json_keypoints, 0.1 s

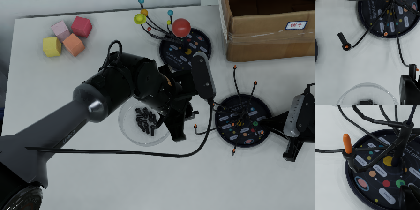R 355 -159 16, 31 79 -52, 93 -36 0, 0. L 340 7 127, 10 -33 -94, -98 -19 -3, 9. Camera 20 -23 884, 40 11 -91, 2 -99 -11
{"right": {"points": [318.2, -254.4, 79.3, 345.9, -155.4, 16.5, 364.5, -162.7, 16.5]}, "left": {"points": [327.9, 47.3, 239.5, 325.1, 4.4, 126.5, 353.9, 9.9, 127.5]}}

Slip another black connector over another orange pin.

{"right": {"points": [316.2, -255.0, 76.6, 343.0, -157.3, 11.6, 361.6, -164.5, 11.4]}, "left": {"points": [318.3, -20.9, 251.5, 312.2, -59.5, 137.6, 332.2, -58.7, 138.0]}}
